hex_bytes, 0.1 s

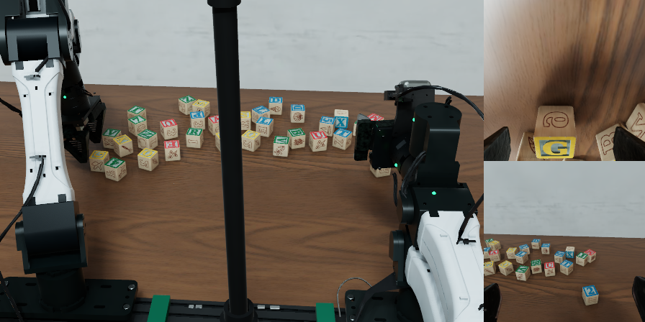R 233 475 842, -8 3 100, 100 -2 8, 94. L -301 652 1040, 16 99 -3, 15 0 99, 73. Camera 695, 0 55 84, 100 0 0

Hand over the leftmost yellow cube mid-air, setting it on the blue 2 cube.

8008008008008008000008048038208008008003D2
